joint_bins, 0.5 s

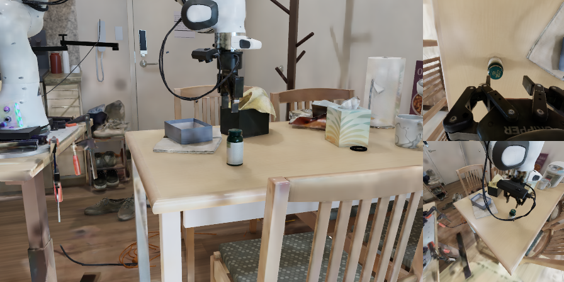R joints -5 35 -9 -98 6 134 -33, 658 -153 168, 1 -2 -100, -30 95 -2, 68. Camera 542 -1342 382, 5 97 -25, 100 -5 0

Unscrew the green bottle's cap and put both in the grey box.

125 133 128 136 128 124 127 197
